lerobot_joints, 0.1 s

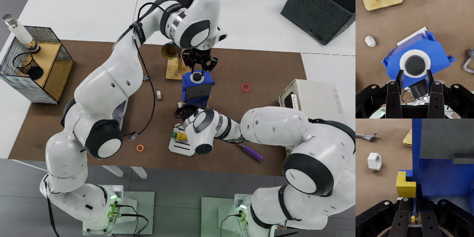R joints -8 10 52 -137 -126 145 139, 475 0 82, 82 26 -50, 30 -95 1, 7. L joints -27 29 -25 -58 10 84 -32, 513 -49 318, -2 0 -100, -23 -97 0, 39. Camera -40 12 1045, 41 1 -91, 6 -100 1
{"right_j1.pos": -8.0, "right_j2.pos": 10.1, "right_j3.pos": 51.9, "right_j4.pos": -136.7, "right_j5.pos": -125.7, "right_j6.pos": 145.2, "right_j7.pos": 138.5, "right_grip.pos": 7, "left_j1.pos": -26.8, "left_j2.pos": 28.7, "left_j3.pos": -25.1, "left_j4.pos": -58.2, "left_j5.pos": 9.9, "left_j6.pos": 83.6, "left_j7.pos": -32.0, "left_grip.pos": 45}

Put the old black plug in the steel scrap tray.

{"right_j1.pos": -8.0, "right_j2.pos": 10.1, "right_j3.pos": 51.9, "right_j4.pos": -136.8, "right_j5.pos": -125.7, "right_j6.pos": 145.2, "right_j7.pos": 138.5, "right_grip.pos": 1, "left_j1.pos": -26.9, "left_j2.pos": 29.1, "left_j3.pos": -25.1, "left_j4.pos": -57.5, "left_j5.pos": 10.0, "left_j6.pos": 83.4, "left_j7.pos": -32.1, "left_grip.pos": 45}
